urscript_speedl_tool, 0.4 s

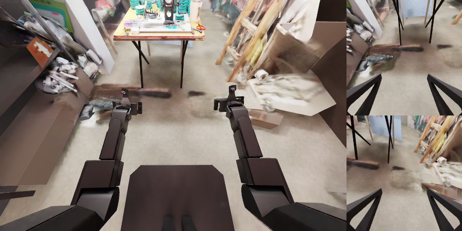R 299 501 398, 9 50 86, 99 -16 -1, 99. L -247 523 385, -10 56 82, 99 13 2, 99. Base. Camera 401, 0 86 50, 100 0 0

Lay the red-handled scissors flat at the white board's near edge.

speedl(in_tool([0.000, 0.000, 0.000, 0.00, 0.00, 0.00]), a=5) # right
rq_move(2) # right
speedl(in_tool([0.000, 0.000, 0.000, 0.00, 0.00, 0.00]), a=5) # left
rq_move(2) # left
set_base([0.033, 0.005, 0.000])
